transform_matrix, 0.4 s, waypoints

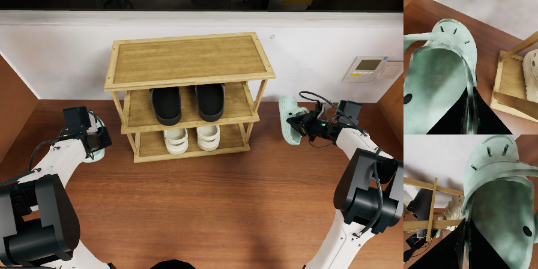R 536 -305 137, 66 61 -45, -7 -54 -84, 5. L 450 380 122, 61 18 -77, 40 -91 9, 6. Camera -11 9 786, 59 1 -80, 2 -100 0
right matrix: 0.749 -0.068 0.659 0.536 -0.583 -0.542 0.606 -0.305 0.316 -0.838 -0.445 0.137; gripper: 0.005
left matrix: 0.687 0.395 0.609 0.450 0.363 -0.914 0.184 0.380 0.629 0.095 -0.771 0.122; gripper: 0.006

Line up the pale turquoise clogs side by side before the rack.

right matrix: 0.749 -0.074 0.658 0.535 -0.585 -0.540 0.605 -0.305 0.310 -0.838 -0.448 0.133; gripper: 0.000
left matrix: 0.813 0.490 0.314 0.344 0.513 -0.858 0.012 0.304 0.275 0.152 -0.949 0.146; gripper: 0.000
